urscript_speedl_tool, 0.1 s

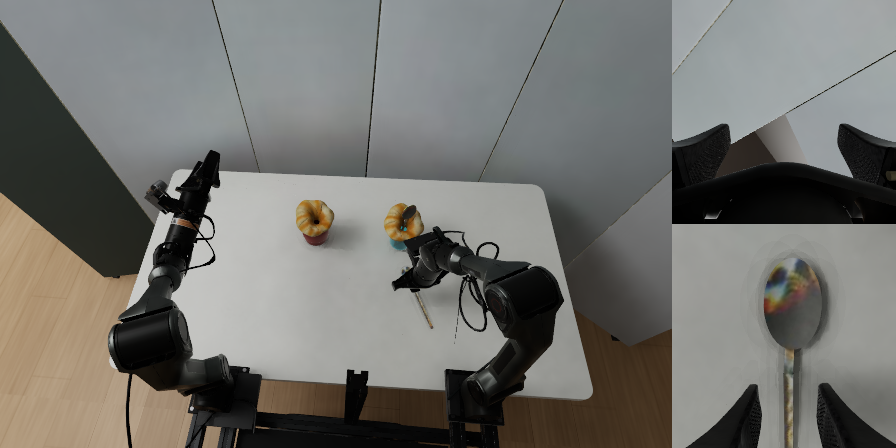R 205 998 411, -2 100 8, 94 0 33, 31. L -290 676 564, 24 -28 93, -53 76 37, 99. Camera 1054, -1 86 52, 100 1 0

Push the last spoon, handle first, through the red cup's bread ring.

speedl(in_tool([-0.006, -0.001, 0.069, 0.00, 0.00, 0.00]), a=5) # right
rq_move(177) # right
speedl(in_tool([0.000, 0.000, 0.000, 0.00, 0.00, 0.00]), a=5) # left
rq_move(0) # left
